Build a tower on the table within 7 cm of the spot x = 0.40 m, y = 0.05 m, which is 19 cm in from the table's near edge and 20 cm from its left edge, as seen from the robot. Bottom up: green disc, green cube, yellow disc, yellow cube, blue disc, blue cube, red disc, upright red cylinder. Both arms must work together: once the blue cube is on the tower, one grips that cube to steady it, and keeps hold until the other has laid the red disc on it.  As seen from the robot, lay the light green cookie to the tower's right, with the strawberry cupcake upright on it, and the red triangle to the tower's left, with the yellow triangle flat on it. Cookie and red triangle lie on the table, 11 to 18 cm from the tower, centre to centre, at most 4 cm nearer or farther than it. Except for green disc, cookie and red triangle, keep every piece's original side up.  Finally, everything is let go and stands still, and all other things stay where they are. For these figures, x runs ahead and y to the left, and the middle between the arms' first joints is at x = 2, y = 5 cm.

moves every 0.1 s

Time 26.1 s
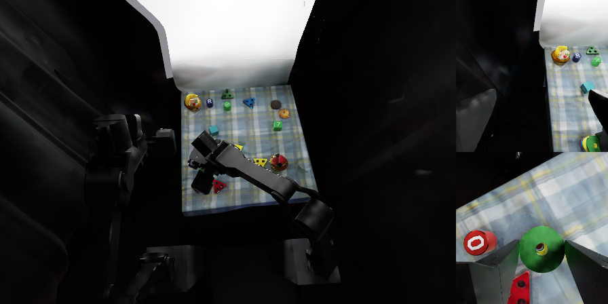C569 R477710315461591517543502590040 L440650324494565576600502506087

R499498500
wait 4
R507502502500503500500
R525507506499512500500
R547513511499523500500
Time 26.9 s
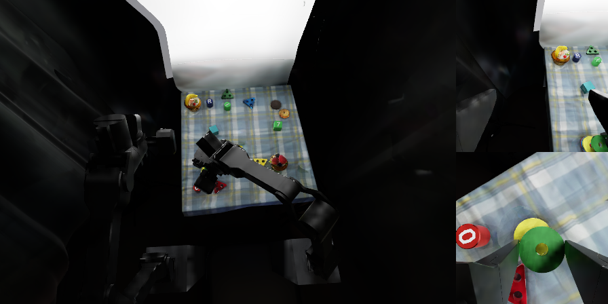C569 R483711317463591520552502586040 L440650324494565576600502506087

R559516510499529500500
R556515506500528500500
R539510502500519500500
R517504500500508500500
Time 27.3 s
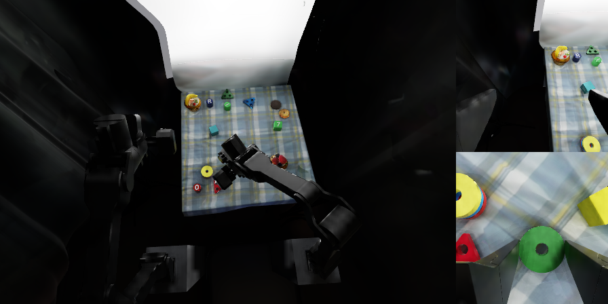C569 R502716320472591531576502565040 L440650324494565576600502506087

R503500500
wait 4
R500502499
R500504500
R501507500
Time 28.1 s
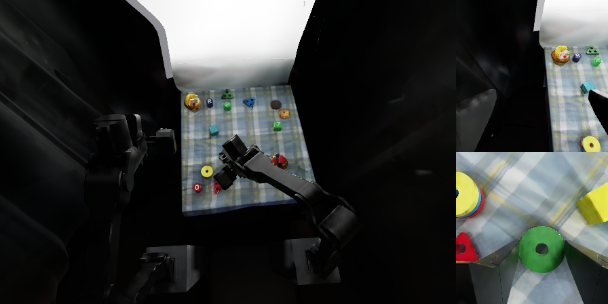C569 R502717320472591531577502564040 L440650324494565576600502506087

R501508500
R501507499
R500507499
R500505500
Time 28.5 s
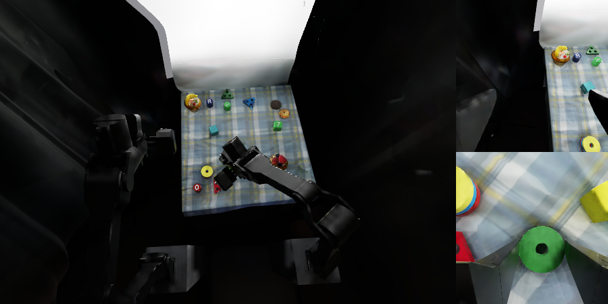C569 R502719319472591531577502564040 L440650324494565576600502506087

R500503500
R500502500500501500515
R501502500500501500515
R501501500500500500510
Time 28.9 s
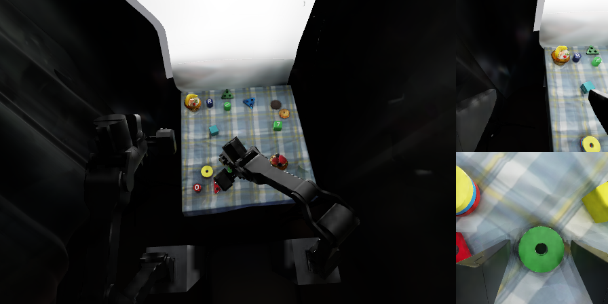C569 R502720319472591531577502564057 L440650324494565576600502506087

hold
R500496499
R500490500
R500486500500500500495
